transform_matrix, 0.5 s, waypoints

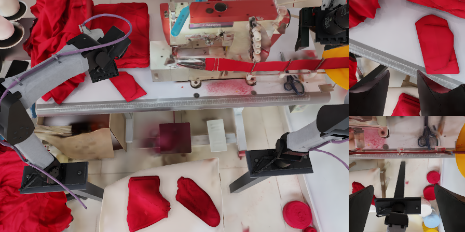R 267 -445 311, 45 -1 -89, -3 -100 -1, 87. L 310 209 155, 52 28 -81, 33 -94 -11, 39. Camera -188 -7 910, 40 -3 -92, -7 -100 0
right matrix: 0.894 -0.027 0.447 0.267 -0.027 -1.000 -0.006 -0.445 0.447 -0.006 -0.895 0.311; gripper: 0.087
left matrix: 0.793 0.325 0.516 0.310 0.205 -0.939 0.277 0.209 0.574 -0.114 -0.811 0.155; gripper: 0.039

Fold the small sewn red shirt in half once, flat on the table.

right matrix: 0.894 -0.027 0.447 0.267 -0.027 -1.000 -0.006 -0.445 0.447 -0.006 -0.894 0.311
left matrix: 0.808 0.321 0.494 0.307 0.198 -0.938 0.285 0.214 0.555 -0.133 -0.822 0.149; gripper: 0.040
